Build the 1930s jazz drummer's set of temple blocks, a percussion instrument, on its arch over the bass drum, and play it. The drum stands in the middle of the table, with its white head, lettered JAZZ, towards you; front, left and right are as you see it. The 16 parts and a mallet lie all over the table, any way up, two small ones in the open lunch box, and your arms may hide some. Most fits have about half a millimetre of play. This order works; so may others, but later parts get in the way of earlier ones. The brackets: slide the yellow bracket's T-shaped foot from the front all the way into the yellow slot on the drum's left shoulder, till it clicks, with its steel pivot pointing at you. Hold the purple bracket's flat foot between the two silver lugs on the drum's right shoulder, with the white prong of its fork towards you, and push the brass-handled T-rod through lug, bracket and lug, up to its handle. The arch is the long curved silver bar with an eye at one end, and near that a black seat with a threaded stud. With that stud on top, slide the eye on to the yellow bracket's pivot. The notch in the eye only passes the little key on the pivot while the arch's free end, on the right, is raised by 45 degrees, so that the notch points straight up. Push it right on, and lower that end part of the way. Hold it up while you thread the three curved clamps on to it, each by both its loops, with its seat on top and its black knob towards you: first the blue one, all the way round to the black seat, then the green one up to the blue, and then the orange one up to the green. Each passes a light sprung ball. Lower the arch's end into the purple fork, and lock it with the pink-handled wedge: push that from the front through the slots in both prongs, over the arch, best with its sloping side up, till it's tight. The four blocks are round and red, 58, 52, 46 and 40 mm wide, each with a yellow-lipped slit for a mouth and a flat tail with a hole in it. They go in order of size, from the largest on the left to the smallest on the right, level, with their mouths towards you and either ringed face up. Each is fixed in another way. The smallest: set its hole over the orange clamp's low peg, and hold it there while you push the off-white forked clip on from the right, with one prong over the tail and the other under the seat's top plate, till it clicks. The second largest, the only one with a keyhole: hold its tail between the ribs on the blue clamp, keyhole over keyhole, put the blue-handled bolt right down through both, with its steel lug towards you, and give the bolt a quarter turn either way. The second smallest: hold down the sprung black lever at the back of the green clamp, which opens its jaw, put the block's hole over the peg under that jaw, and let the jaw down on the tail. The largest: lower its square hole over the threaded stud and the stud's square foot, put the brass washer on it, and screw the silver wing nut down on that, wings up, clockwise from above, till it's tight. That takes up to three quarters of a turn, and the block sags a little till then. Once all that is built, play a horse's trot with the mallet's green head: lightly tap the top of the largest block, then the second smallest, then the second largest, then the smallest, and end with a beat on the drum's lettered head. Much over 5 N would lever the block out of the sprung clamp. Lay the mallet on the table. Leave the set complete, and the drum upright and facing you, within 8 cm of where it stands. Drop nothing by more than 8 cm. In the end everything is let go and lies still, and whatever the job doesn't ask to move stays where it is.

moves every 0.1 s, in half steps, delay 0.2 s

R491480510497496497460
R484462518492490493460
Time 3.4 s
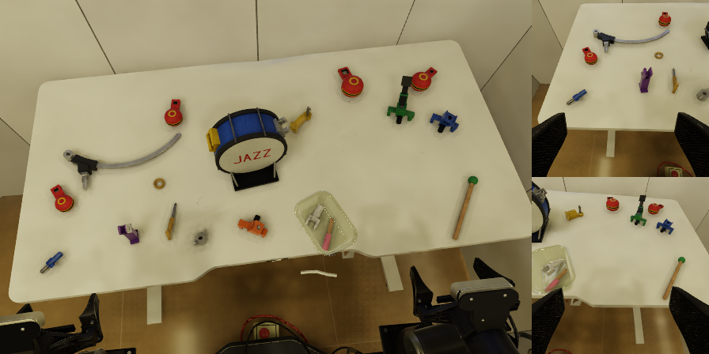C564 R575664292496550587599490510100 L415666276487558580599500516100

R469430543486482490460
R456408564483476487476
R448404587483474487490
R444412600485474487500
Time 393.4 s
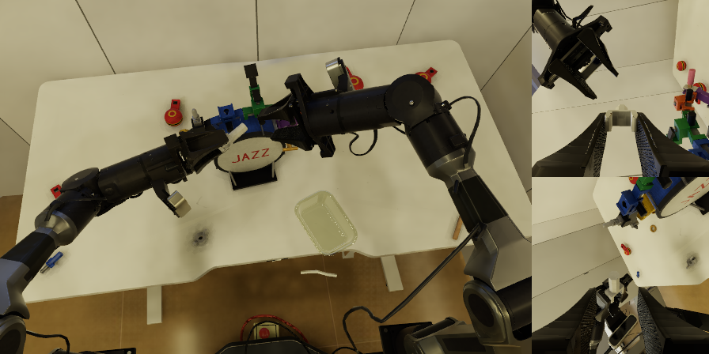C564 R500632341420556519547580462038 L486636337591499541494599515026

L510502517
L505504512
L504504509
L504504509
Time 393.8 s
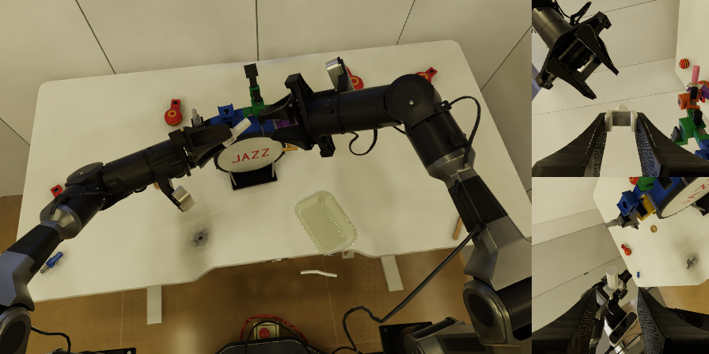C564 R500632342419556519547580462038 L487635339591498541494598517026

L504504509
L504504509
L504504509
L504504509
L502504507
L501502504
hold
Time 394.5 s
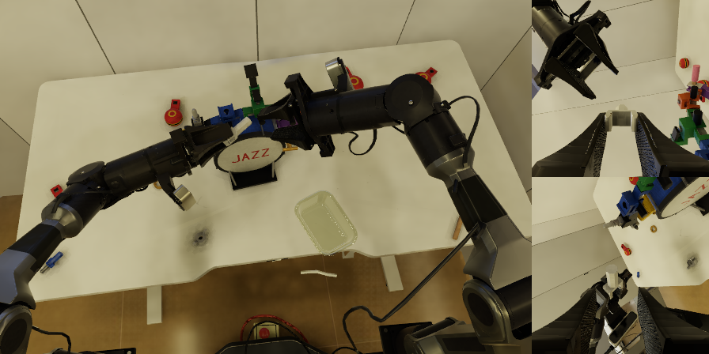C564 R500632342419556519547580462038 L487636340591499541494598517026

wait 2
R493502504502500501506
R482506505501500502506
R468512510
R458516509501498504500
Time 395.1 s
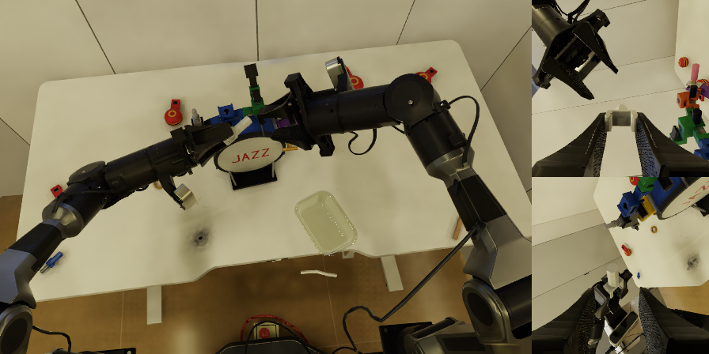C564 R500632343419556520546580462043 L487636340591499541494598517026

R465514505
R470512504
R473512500
R475510499
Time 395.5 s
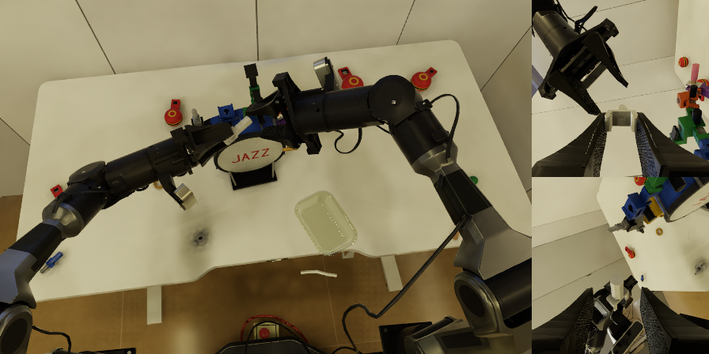C564 R494635345418554520545581463043 L487636340591499542494598517026

R478510498
R480508498
R482508499
R482508499
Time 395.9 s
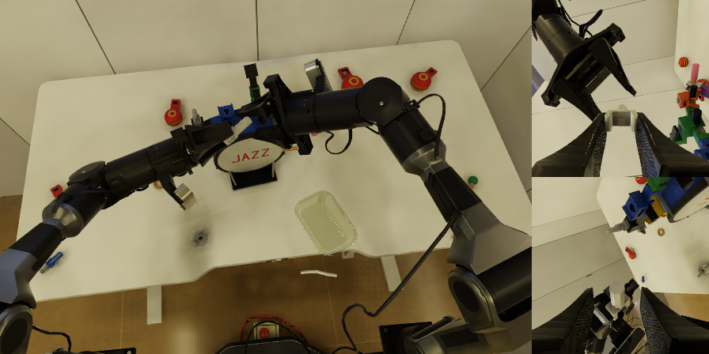C564 R491636346418554520545581463043 L487636340591499542494598517026

R482508499
R482506497
R487504496
R491502495
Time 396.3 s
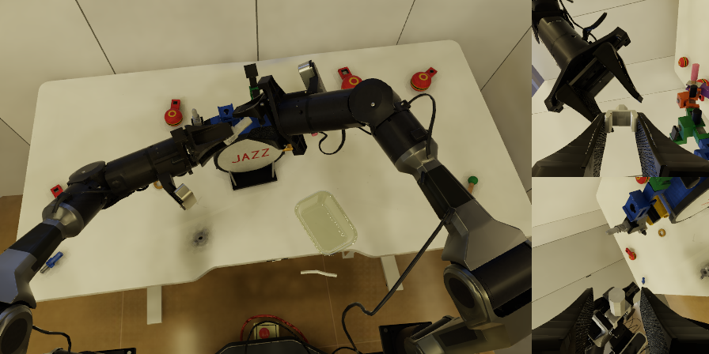C564 R489638346418554520545581463043 L487636340591499542494598517026

R493500494500498500460
R495500494500498500460
R495500494500498500472
R493500494500498500488
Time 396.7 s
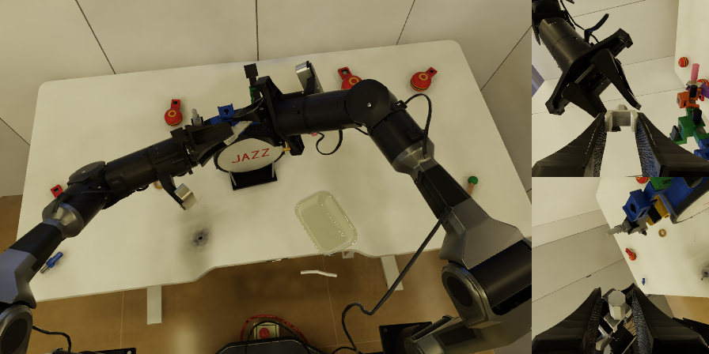C564 R489638346418554520545581463013 L487636340591499542494598517026

R493500494500498500488
R495498494500498500488
R493498494
R495500494
R495498494
R493498494
R493498494
R495498494
R495498494
R495498494
R495498494
R493500494
R495498494
R495498494
R495498494
R495498494
R495498494
R495498494
R495500494
R495500494
R497500495
R495500494
R495500494
R497500495
R495500494
R495500494
R497500495
R497500495 L501500498500500500516
R495500494 L500500500500500500516
R495500494 L500500500500500500512
hold
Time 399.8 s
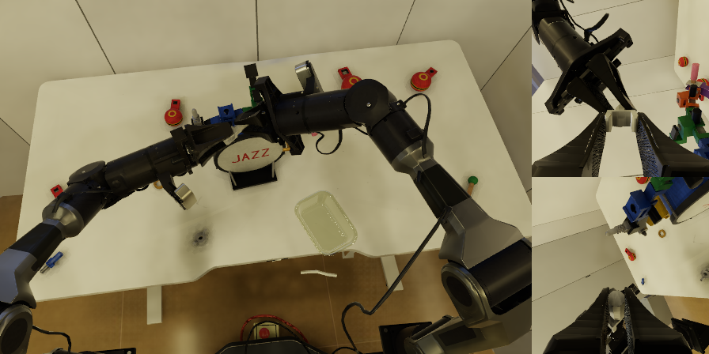C564 R488638346418554520545581464013 L487636340591499542494598516040

R505500504
R507500504
R505500504
R505500504
R505502504
R505502504
R505502504
R503502503
R503502503
R505502504
R505502504
R505502504
R503502503
R505502504
R505502504
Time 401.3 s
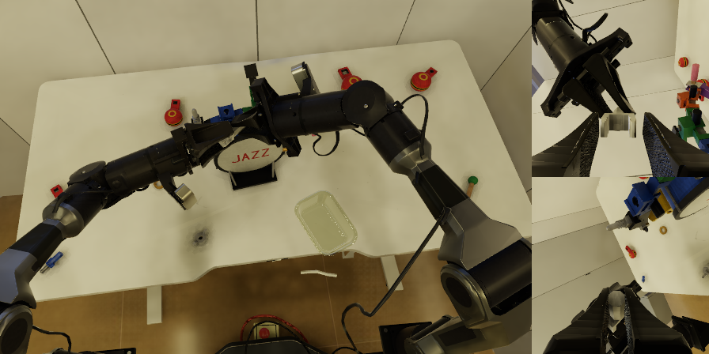C564 R487638345418554519545582464013 L487636340591499542494598517040

R505502504
R505502504
R504502501
R504502501
R504502501
R504502501
R504502501
R504502501
R504502501
R504502501
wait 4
R515492513498506499490 L489500495
R530482527496512499490 L478502490
R551468533496520501490 L468502482500502500533
R563458533496524499490 L461504476499502502533
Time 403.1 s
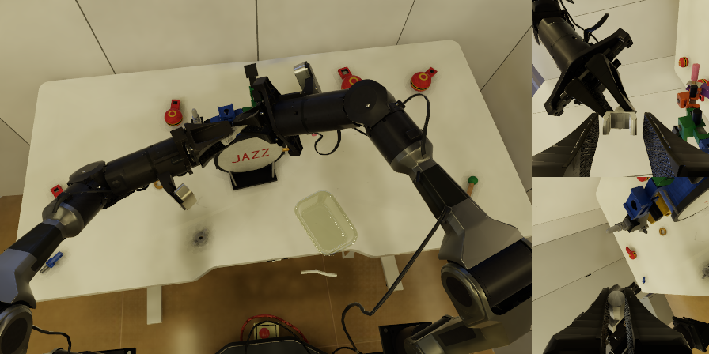C564 R489638347419554521544581461013 L486636340591498542494598516040

R573456529496524499490 L458502471498502501519
R577448522498524499490 L459508482492498500500
R578446518498524501490 L460514493486494498500
R579448516498526501490 L462518502484492497500
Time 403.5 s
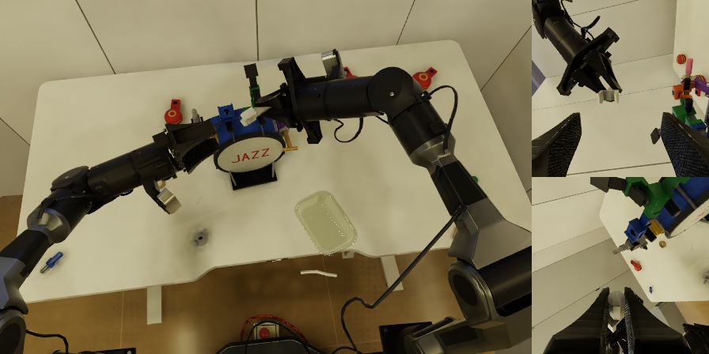C564 R501633354422555530538579452013 L479636338590499543494599516073

R554462509500518500490 L475512499488494497500
R554462509500518500490 L476514504485492496500
R561458511500520500490 L470520510481488494500
R575452515498524499490 L463524519475484493500
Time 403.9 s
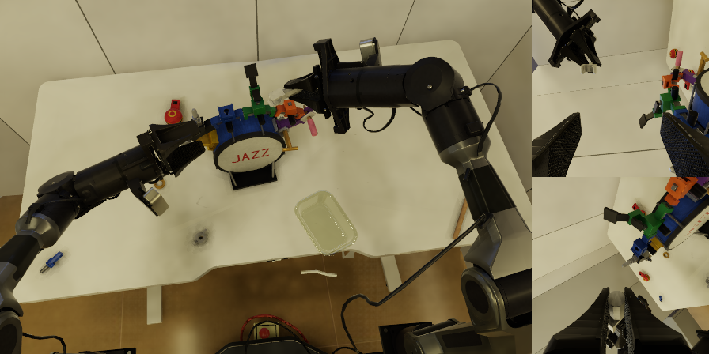C564 R511627357426555538531579446013 L473639340588500547495600508073

R555460510500518500490 L473518515481486494500
R555462510500518500490 L470522518481484494500
R563460512498520499490 L462528522477482493500
R573456515498524499490 L457532525473480492500
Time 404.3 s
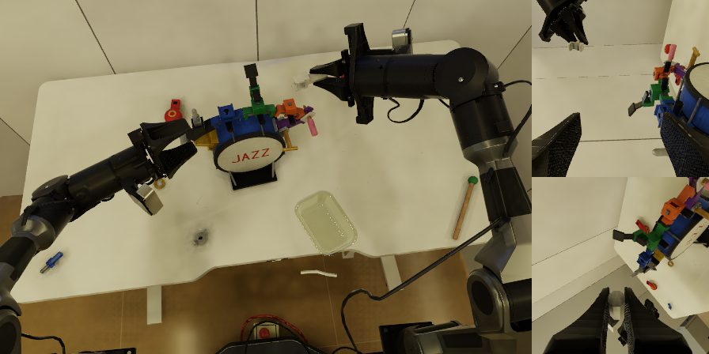C564 R521622360430556546524578442013 L469641342585502553498600499073

R562486522497522497490 L446540530468476489500
R549522531495518496490 L439548532463472485500
R525552534495510496490 L440550528465472486500
R508572538494506498490 L445546524468474487500
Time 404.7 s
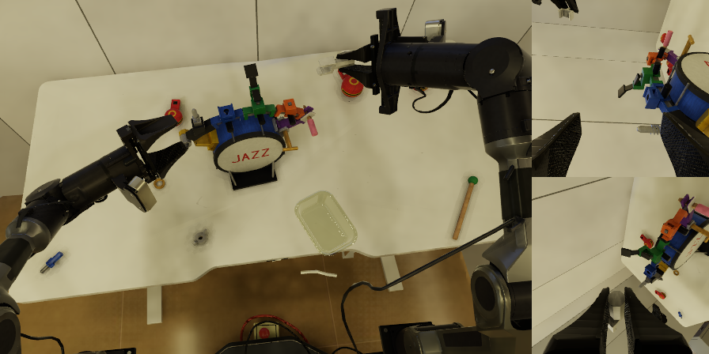C564 R532618363436557552517577438013 L461646347578505562505599485073

R498586543495502496490 L448542520470476487500
R497562532 L465532515477484491500
R493560531 L465532513477484491500
R489564532498500499490 L461536512478482490500
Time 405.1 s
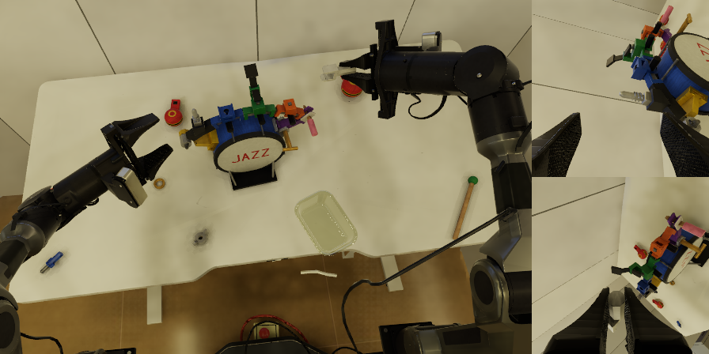C564 R533631368439560551517574434013 L452651350571510570514595473073

R488576536496498499490 L455542512474478488500
R490560528 L464534508479484492500
R488562528 L464534508480484490500
R487566530499498498490 L460536507479482488500
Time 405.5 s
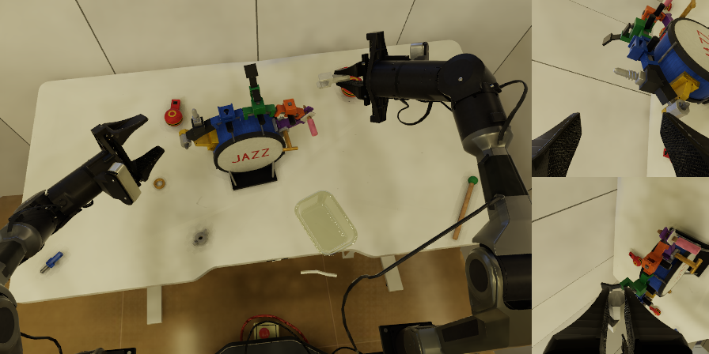C564 R533641372439561550517572433013 L446655352565513575521592466073

R484578535497498497490 L454542508475478486500
R486560525 L465534505480484490500
R486562525496500499490 L463534504480482490500
R484568527496500499490 L458538502477480487500
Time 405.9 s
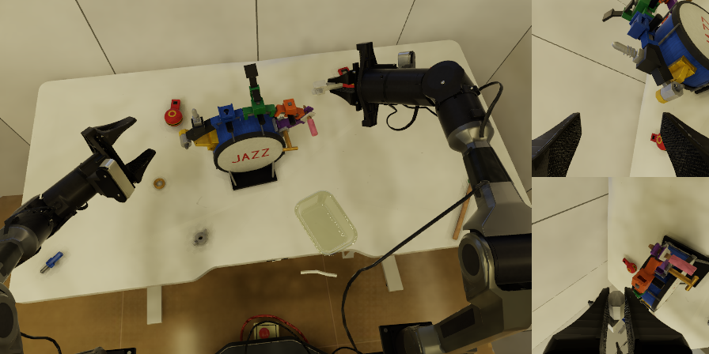C564 R532652377439563548518570431013 L440659353559516579530587460073

R483574530 L451542503475478485500
R479566523497498497490 L441548502472474482500
R477550516 L434554500471470479500
R481526509 L429558494467466476500
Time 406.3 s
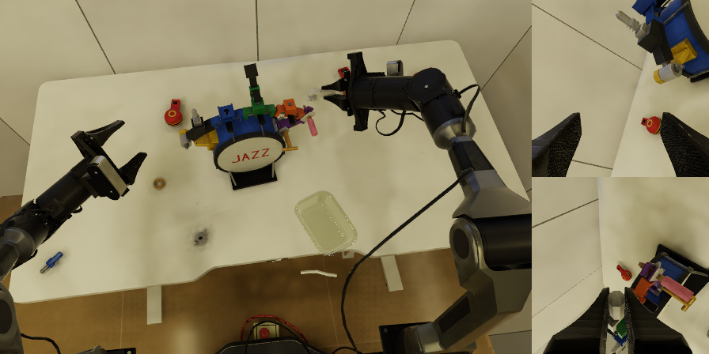C564 R530662380439564547518569430013 L433663354551521583540580455073

R488514505 L427560492467464476500
R493508502 L429558488468464474500
R493506502 L429558486470464475500
R493506502 L430558482470464473500
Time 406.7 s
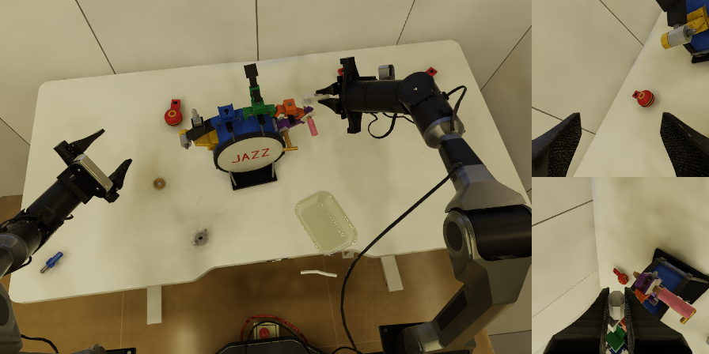C564 R528665381439564547519569430013 L421671353538528588558567453073

R493506502 L433558479470464473500
R493506502 L434558475472464473500
R493506502 L436558471472464473500
R496504501 L437558467475462472500
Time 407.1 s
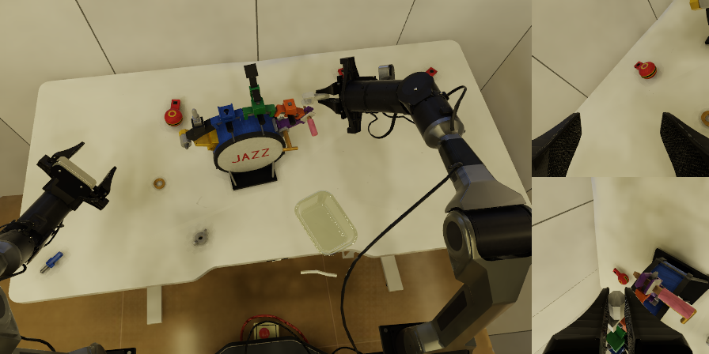C564 R528665381439565546519569430013 L409679351525536590575551458073

L439556466475462472500
L442556462475462472500
L443556459475462472500
L446556455477462471500
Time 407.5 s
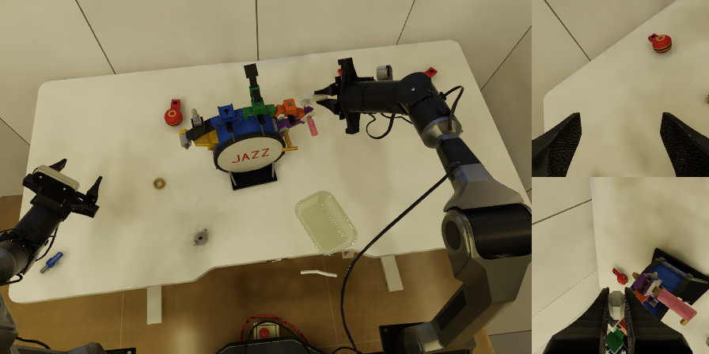C564 R528666381439565546519568430013 L399686346512544589589535470073

L449556454477462471500
L452556451479462471500
L456552452481464474500
L469540462485472481500
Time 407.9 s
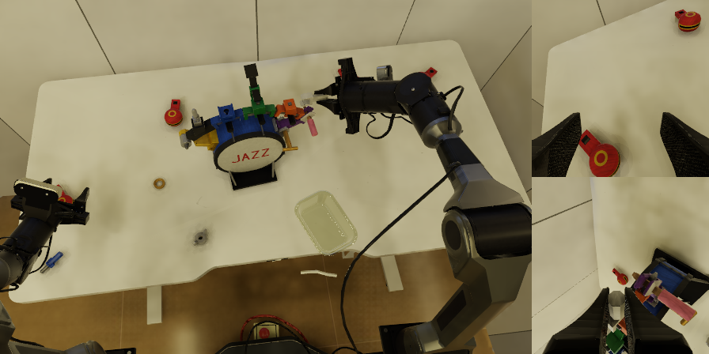C564 R528666381439565546519568430013 L390694339501552585598518487073

L476534466486476483500
L482532468488480484500
L484530468488480484500
L487528471489484487500
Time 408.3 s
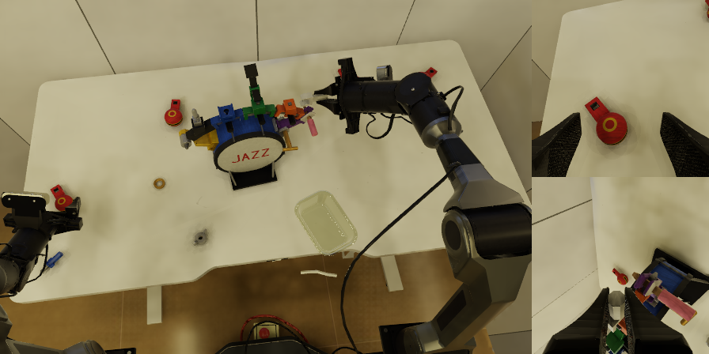C564 R528666381439565546519568430013 L385698334494557582600508501073

L491524474491486489500
L492522477492488491500
L492522477492488491500
L492522477492488491500
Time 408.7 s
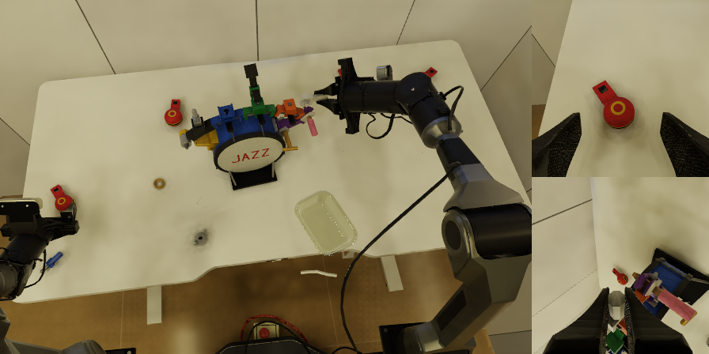C564 R528666381439565546519568430013 L382701331491560580600503508073

L494522477490490491500
L497520482492492491500
L500516485493496494500
L505514489495498496500
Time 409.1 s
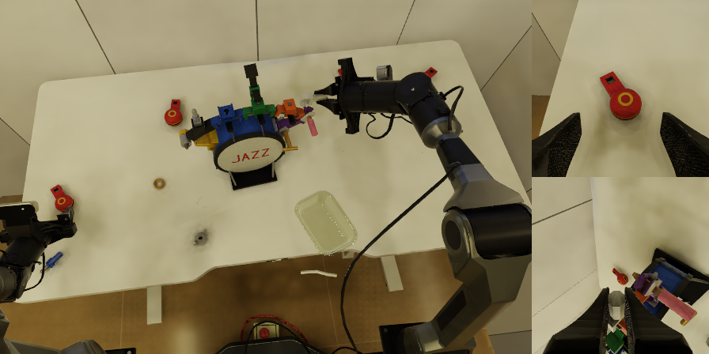C564 R528666381439565546519568430013 L380702329489562578599500514073

L507512490
L507512492
L505512491
L505512491
L507512492
L507510492
L507510492
L507510492
L506510493
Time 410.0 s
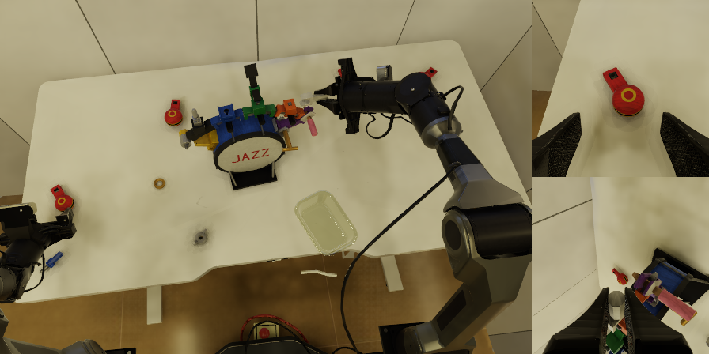C564 R528666381439565546519568430013 L380703328489562578599499516073

L507510492
L505510491
L505510491
L506510493
L506510493
L507510492
L505510491
L504510493
L506510493
L506510493
L507510492
L505510491
L504510493
L506510493
L508516500
L508524509
L508532521498502499500
L510532532
L506520529
L504514528
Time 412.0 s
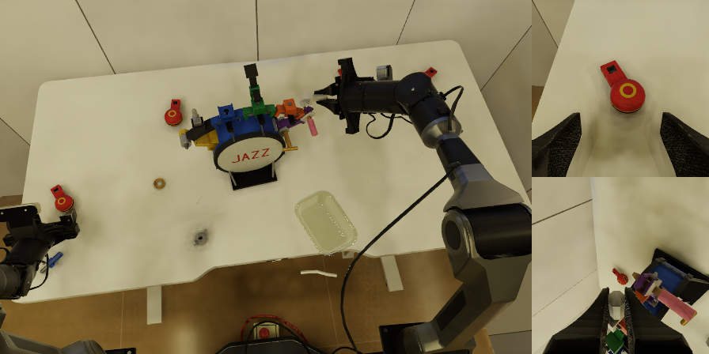C564 R528666381439565546519568430013 L381708330489564576599497517073

L502514528
L504510524
L502508521
L503508520
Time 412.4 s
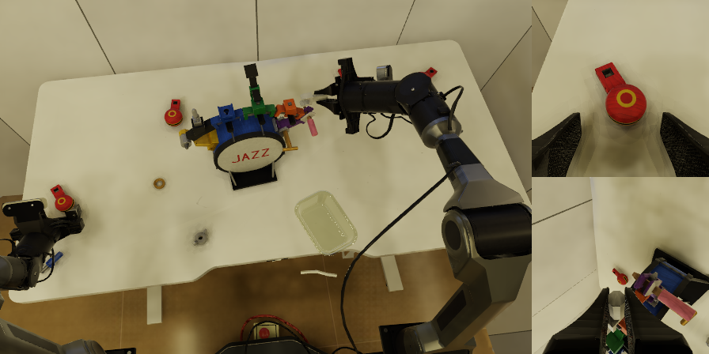C564 R528666381439565546519568430013 L380711334489564576599498517073

L505510520
L505508518
L505506518
L503506518
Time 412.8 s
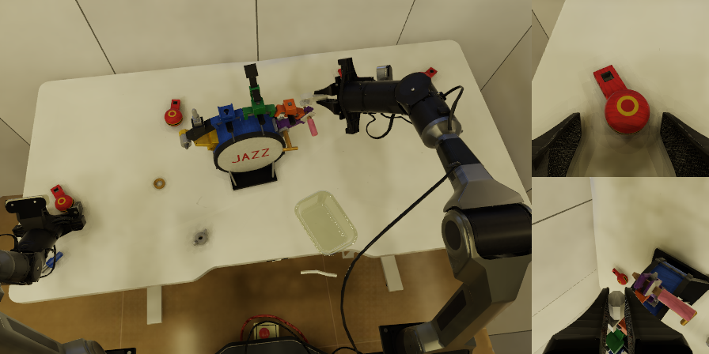C564 R528666381439565546519568430013 L380713336488564576599498517073

L504504514
L505500510
L506498508502504501460
L507498506502504501460
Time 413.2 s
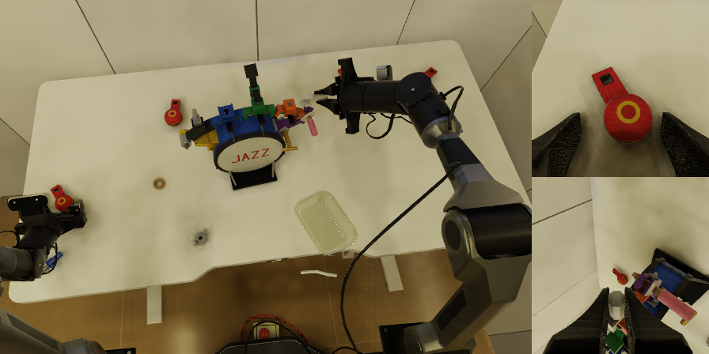C564 R528666381439565546519568430013 L380714337488564576599498517073

L507498506502504501460
L507500506502504501461
L507498506502504501462
L507498504502504501462
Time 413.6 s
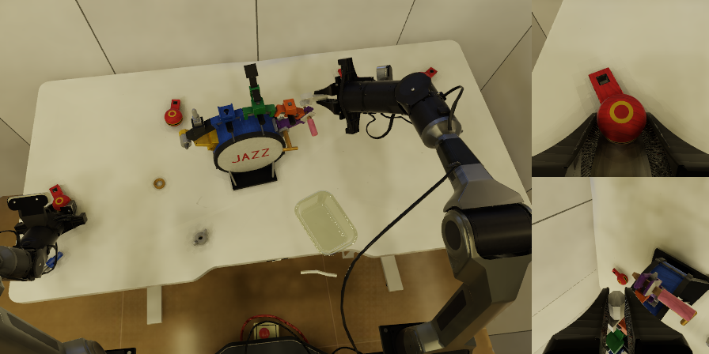C564 R528666381439565546519568430013 L380714338489563577599498517039

L507498504
L507498504
L507500504
L507500504
L505498504
L505498504
L505498504
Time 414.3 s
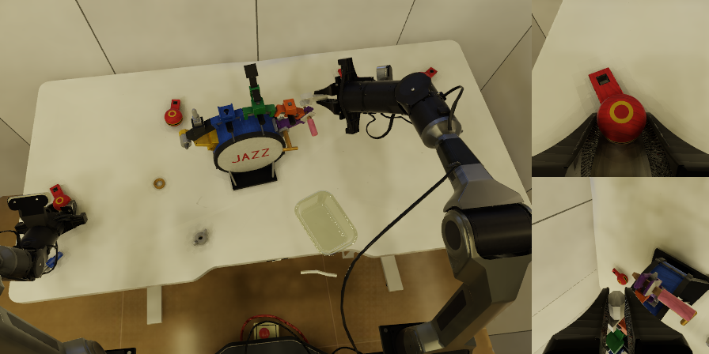C564 R528666381439565546519568430013 L380714338489563577599497517039

L505498504
L505498504
L505498504
L505498504
L503500503
L503498503
L503498503
L503500503
L503500503
L503498503
L503498503
hold
hold
L504500501
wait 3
L502490501
L502482501
L503456505
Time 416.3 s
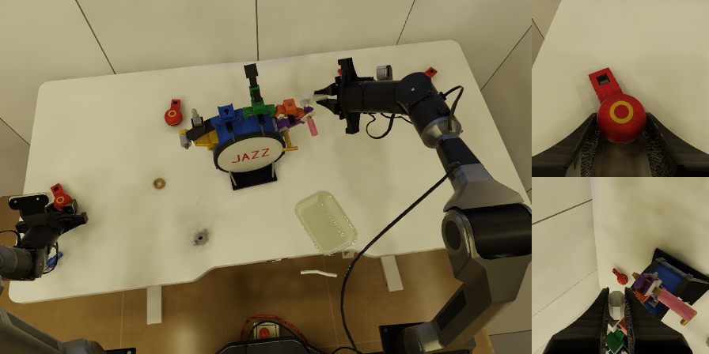C564 R528666381439565546519568430013 L380713338489563577599498515039

L502434507498500501490
L512424537494504505490
L522424562493508508490
L527426587494508513490
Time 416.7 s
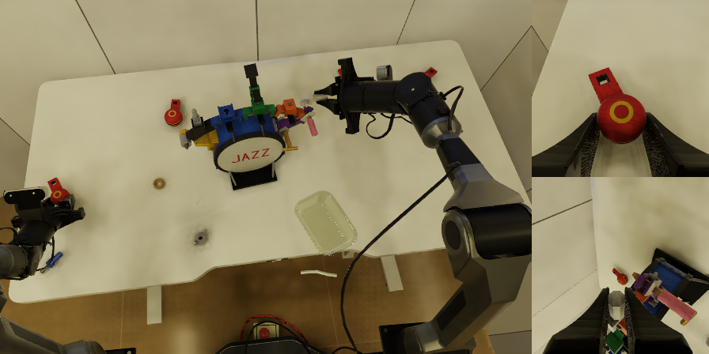C564 R528666381439565546519568430013 L382704341491562578599499513039

L526426597497506518490
L532422599500502521490
L534418597502500521490
L543418589505500520490
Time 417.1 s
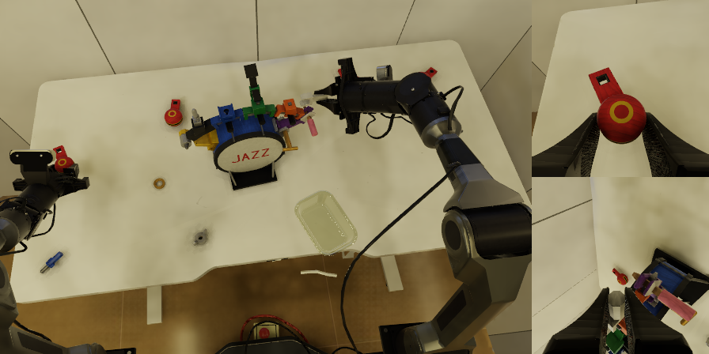C564 R528666381439565546519568430013 L388692358491562578600509505039

L549418583506498516490
L556420572506496514490
L562418566507494510490
L569416557508494509490
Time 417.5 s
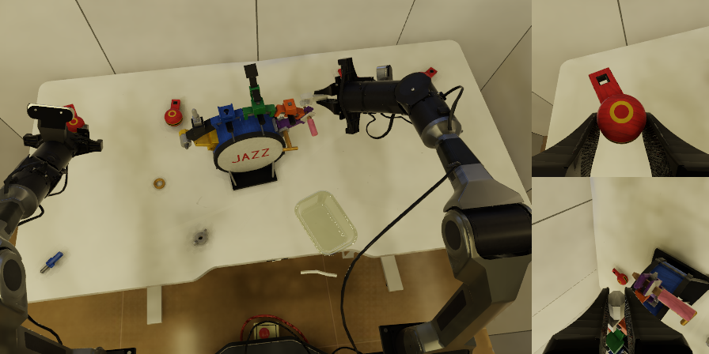C564 R528666381439565546519568430013 L397677374487557581598520502039

L573414550508494507490
L578414539507496504490
L583414530508496500490
L590418520504496499490
